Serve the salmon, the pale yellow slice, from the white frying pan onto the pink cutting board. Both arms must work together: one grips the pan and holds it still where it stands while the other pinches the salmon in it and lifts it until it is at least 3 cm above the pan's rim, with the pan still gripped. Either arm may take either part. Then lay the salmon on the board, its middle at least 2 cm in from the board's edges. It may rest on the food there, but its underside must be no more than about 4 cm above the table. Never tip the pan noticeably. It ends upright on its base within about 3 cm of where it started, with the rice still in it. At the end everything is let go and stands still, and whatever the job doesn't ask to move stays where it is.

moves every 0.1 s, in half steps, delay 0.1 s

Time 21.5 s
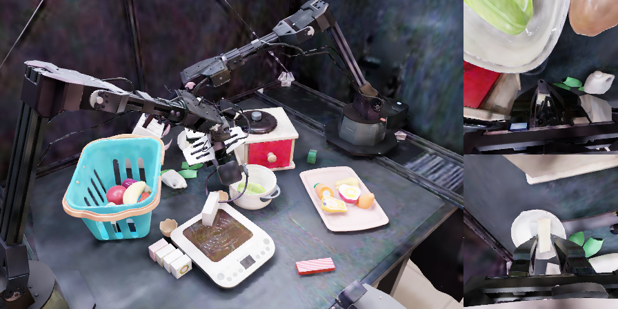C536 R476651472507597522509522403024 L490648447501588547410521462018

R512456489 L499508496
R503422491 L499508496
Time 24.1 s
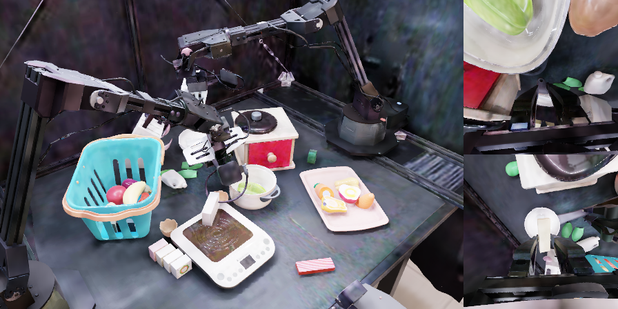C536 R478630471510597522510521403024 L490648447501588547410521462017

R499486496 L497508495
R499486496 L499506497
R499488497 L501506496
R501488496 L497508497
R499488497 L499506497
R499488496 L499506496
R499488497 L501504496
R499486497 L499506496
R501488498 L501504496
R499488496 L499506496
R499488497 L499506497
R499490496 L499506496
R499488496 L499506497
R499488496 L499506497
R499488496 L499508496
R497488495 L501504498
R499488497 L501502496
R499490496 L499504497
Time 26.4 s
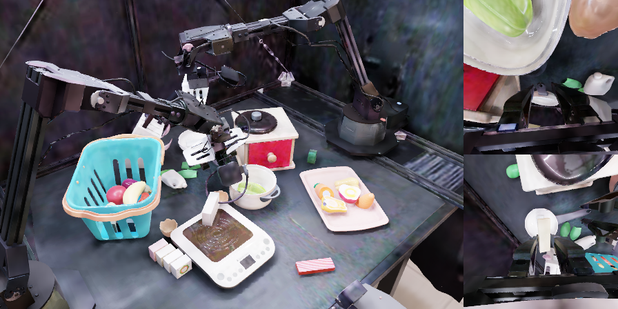C536 R479627470510597520509519402024 L490649447501589546410521461038

R575430460489502501490 L501486490499500502500
R592428453487502500490 L503474480
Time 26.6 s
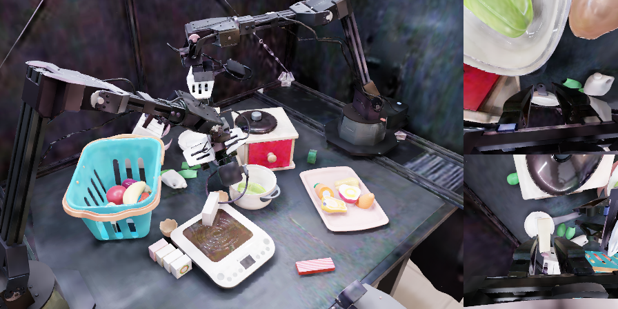C536 R483621467510598517508516402024 L490649447501589546410521461039

R608434443487500500490 L508438452500500506500
R615444441487498500490 L515406425501502509500
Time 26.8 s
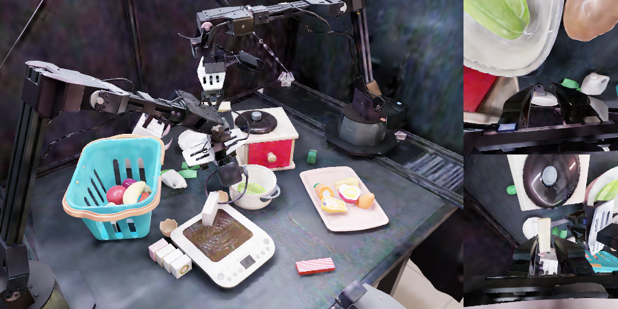C536 R491615463509599514508513401024 L490648445499589545410518460039

R622464439490494499490 L508390408501500509520
R625480436492490497490 L497392402499498508520
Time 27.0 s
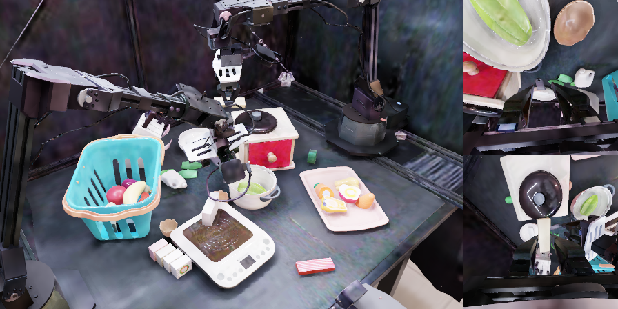C536 R501610458508599510509510401024 L491640439496589545409516461043

R628500433494488498490 L482418429499496502512
R630516432496488499490 L473442455499496496500
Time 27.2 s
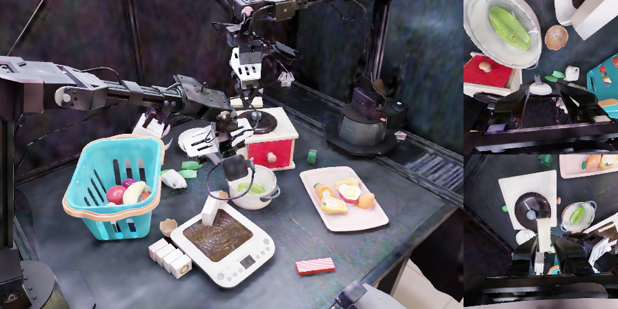C536 R511608453508599509512508401024 L491631431494589545409514461058

R632536434497490497490 L472460472
R630548440497492497490 L477464475503498499500
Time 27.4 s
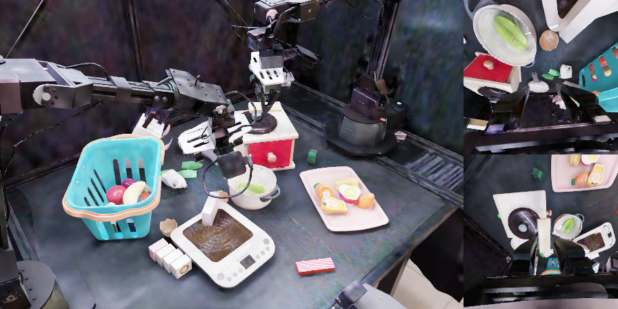C536 R523609446507599507516506401024 L490627428495589545409515460058

R628560450496496494490 L479466482503500497500
R628570458497500491490 L480474485
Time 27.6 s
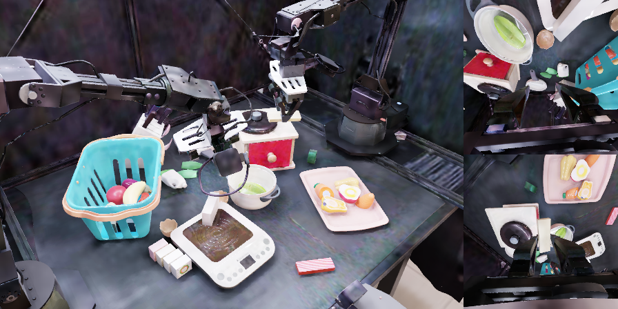C536 R534612441507600506518505402024 L488625426495589545410515459058

R621584471497504491490 L487478487504502495500
R618594481497506489490 L487484489
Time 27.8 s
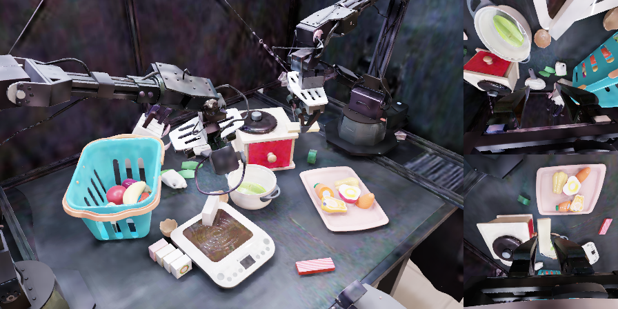C536 R544618438509599505518503402024 L486623425495589545410516459058

R594606498497504491490 L490488492
R569610508497502495490 L494490494502502501500
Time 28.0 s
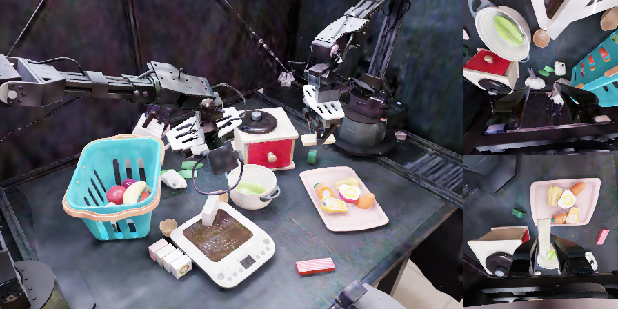C536 R554625436511599503517501401024 L485622424496589546410517460058

R539602515499500497490 L496492494
R520590515500498500490 L497496497
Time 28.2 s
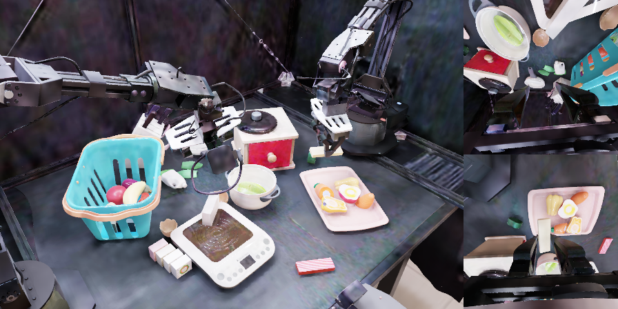C536 R558634436511599501517499402024 L485621424497589546410517460058

R511574512 L499494496
R509560509503498499490 L497494497
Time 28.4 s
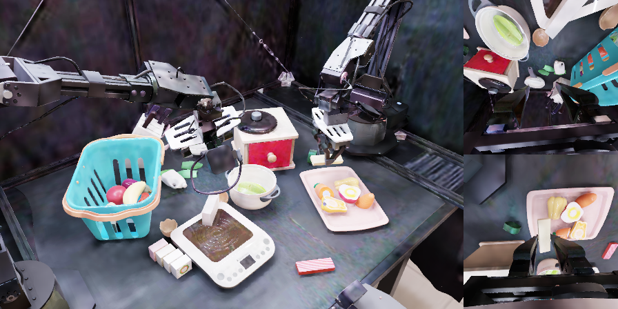C536 R559640437510600500518499402024 L485621424497589546410517460058

R508538509 L499496497
R508524509 L497496497
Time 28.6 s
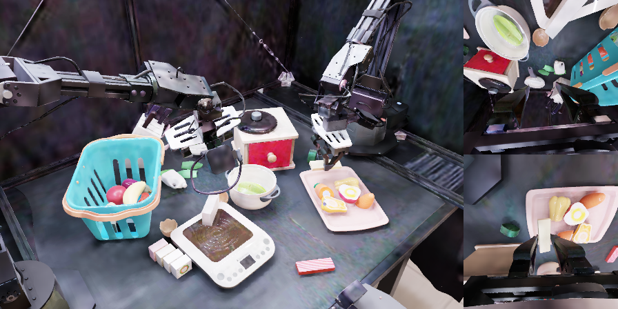C536 R559644437509600500518498402024 L485621424497589546410517460058

R509518509504500495490 L497498495
R511516506504500495490 L499496497
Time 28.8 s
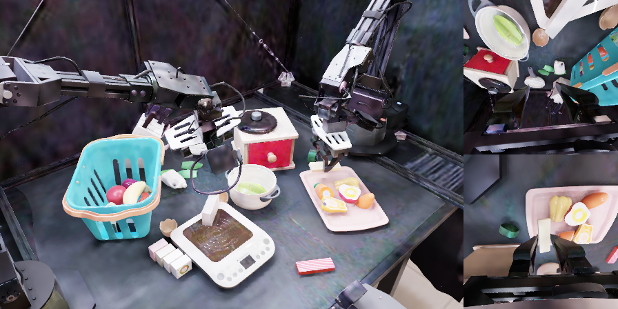C536 R559645437509600500519498402024 L485621424496588546410517460058

R510514508506502496490 L497496497
R510514508506502496490 L497498497
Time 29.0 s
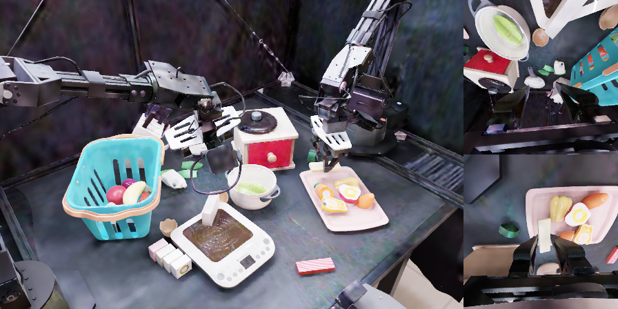C536 R559645437509600500519498402024 L485621424496589546410517460058

R509512505504500495490 L499496497
R511514506504500495490 L497496497
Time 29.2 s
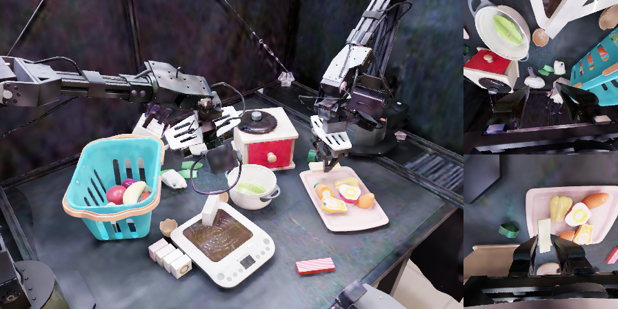C536 R559645437508600500519498402024 L485621424496589546410517460058

R510514508504502493490 L499496497
R510514508504502493490 L499496496
R508514507506502496490 L499496497
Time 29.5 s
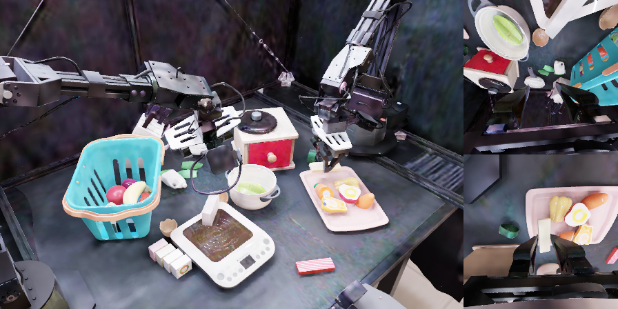C536 R559645437509600500519498402024 L485621424496589546410517460058

R508514509506502496490 L499494497
R508512507504502495490 L499496496
